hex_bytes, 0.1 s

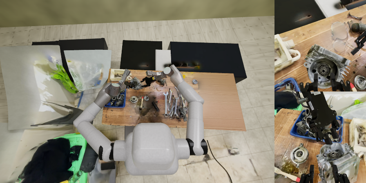R 38 1054 436, -82 55 -17, -20 1 98, 40. L -67 1068 441, 44 75 50, 85 -18 -49, 26. Camera 1220, -1 95 32, 100 1 0

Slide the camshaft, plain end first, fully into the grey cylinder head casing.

7F77FE7E78008008006B18088017E88008008009D6
